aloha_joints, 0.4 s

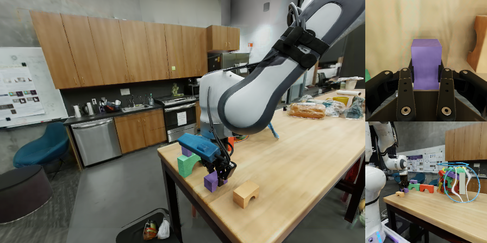R joints 5 0 20 -140 -2 142 116, 434 208 29, 0 1 -100, -100 0 0, 36. Camera 149 499 364, 81 -51 -29, -55 -83 -9
[0.080, 0.000, 0.357, -2.451, -0.029, 2.485, 2.017, 0.40]

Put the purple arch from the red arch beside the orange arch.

[0.076, 0.030, 0.356, -2.449, -0.041, 2.498, 2.012, 0.00]
